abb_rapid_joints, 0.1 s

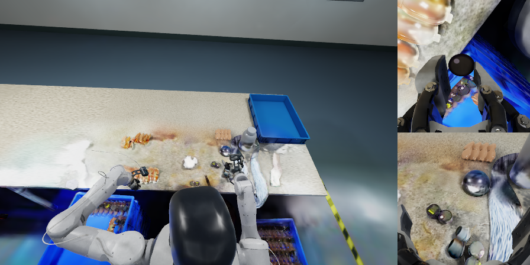R joints -81 -71 89 -118 -71 1 53, 556 -234 386, 95 16 -27, 17 -99 0, 126. L joints 16 -12 1 -98 14 -32 -58, 390 398 253, 13 -17 -98, -78 -63 0, 30. Camera -54 5 1363, 65 -1 -76, 2 -100 3
T_ROB_R: MoveAbsJ [-80.8,-71.2,88.5,-118.2,-70.6,1.1,53.1], vmax, fine, tool0;
T_ROB_R: g_MoveTo 126.2;
T_ROB_L: MoveAbsJ [16.4,-12.0,1.3,-98.3,13.8,-32.0,-57.8], vmax, fine, tool0;
T_ROB_L: g_MoveTo 29.7;

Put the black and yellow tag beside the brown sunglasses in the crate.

T_ROB_L: MoveAbsJ [17.4,-7.5,2.0,-98.3,16.5,-36.7,-54.8], vmax, fine, tool0;
T_ROB_L: g_MoveTo 25.8;
